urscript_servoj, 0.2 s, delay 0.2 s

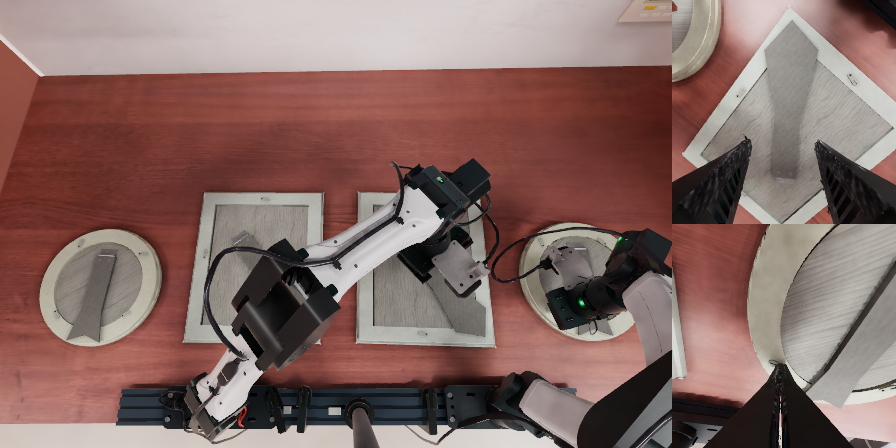R joints -37 81 41 -49 0 -52, 167 -374 36, 0 -1 -100, 28 -96 0, 0. L joints -52 128 110 -67 18 91, 242 -141 89, -20 -27 -94, -61 79 -10, 65. Camera 64 34 795, 34 1 -94, 0 -100 -2
servoj([-0.6460, 1.4122, 0.7156, -0.8635, 0.0043, -0.9160]) # right
rq_move(255) # right
servoj([-0.9089, 2.2286, 1.9155, -1.1739, 0.3202, 1.5829]) # left
rq_move(75) # left

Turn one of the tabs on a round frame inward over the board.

servoj([-0.6500, 1.4768, 0.7146, -0.8674, 0.0051, -0.6186]) # right
servoj([-0.8059, 2.0382, 1.5646, -1.0225, 0.1973, 1.4358]) # left
rq_move(73) # left
